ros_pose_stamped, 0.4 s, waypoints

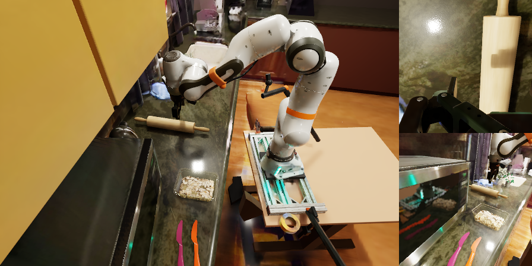R 496 -182 125, -3 -19 -98, 25 95 -19, 88. Camera 420 647 841, -2 -69 -73, -100 3 0
pose: {position: {x: 0.4959, y: -0.1819, z: 0.1250}, orientation: {x: -0.127, y: -0.987, z: 0.096, w: 0.001}}
gripper: {position: 0.0882}

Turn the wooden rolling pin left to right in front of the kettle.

pose: {position: {x: 0.4970, y: -0.1770, z: 0.1226}, orientation: {x: -0.123, y: -0.989, z: 0.087, w: 0.010}}
